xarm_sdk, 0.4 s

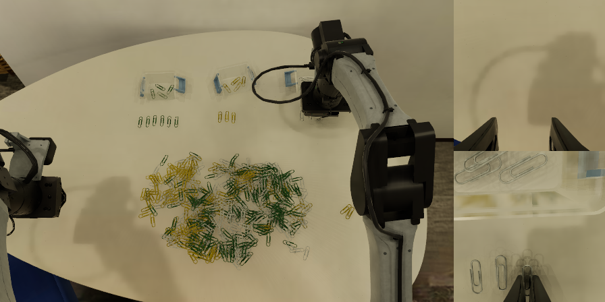R 505 -168 18, 14 1 -99, 0 -100 -1, 7. L 265 349 129, 33 -1 -94, 0 -100 0, 40. Camera 3 -5 853, 44 4 -90, 2 -100 -4
right.set_servo_cartesian([505.2, -167.8, 17.7, -179.2, -8.3, -0.2])
right.set_gripper_position(59)
left.set_servo_cartesian([265.0, 348.6, 129.4, 179.7, -19.2, -0.1])
left.set_gripper_position(343)

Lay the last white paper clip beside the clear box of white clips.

right.set_servo_cartesian([505.7, -167.5, 17.4, -179.1, -8.4, -0.4])
right.set_gripper_position(189)
left.set_servo_cartesian([265.2, 348.7, 129.3, 179.7, -19.2, 0.0])
left.set_gripper_position(345)
